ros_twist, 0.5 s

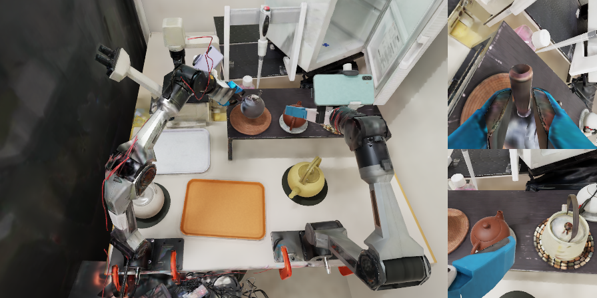R 338 -270 302, 79 -1 -61, -3 -100 -2, 112. L 461 -62 256, 55 -42 -72, 36 -66 66, 23. Camera -182 11 905, 54 -2 -84, -5 -100 -1

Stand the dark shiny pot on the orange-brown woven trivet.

right_twist: {linear: {x: 0.000, y: 0.000, z: 0.000}, angular: {x: 0.00, y: 0.00, z: 0.00}}
right_gripper: {position: 0.112}
left_twist: {linear: {x: 0.000, y: 0.003, z: -0.049}, angular: {x: 0.00, y: 0.00, z: 0.00}}
left_gripper: {position: 0.055}
